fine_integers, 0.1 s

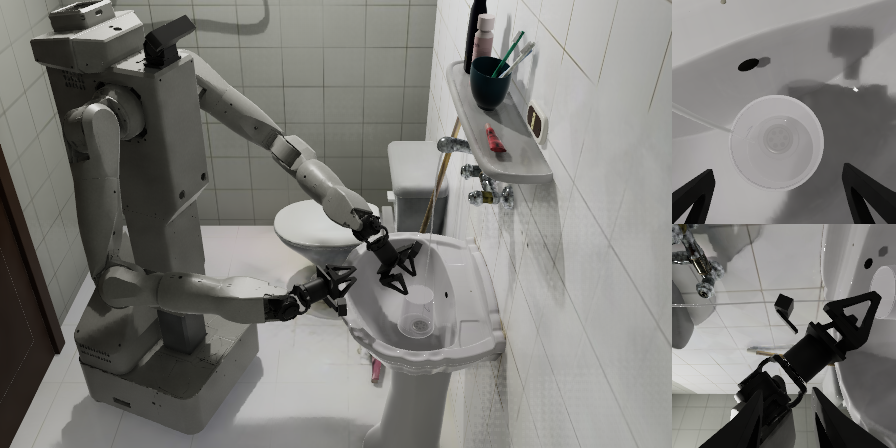R 717 -137 277, 59 81 5, 0 7 -100, 33. L 832 25 164, 64 2 -77, 1 -100 -1, 89. Camera 1200 -1403 1368, -32 76 -56, 92 39 0
71714,-13715,27701,-14514,5050,-4650,3259,83244,2508,16429,-29380,-132,-10709,8883

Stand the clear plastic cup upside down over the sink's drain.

71714,-13715,27701,-14497,5057,-4642,3354,80603,2722,20714,-29340,-183,-10785,8985
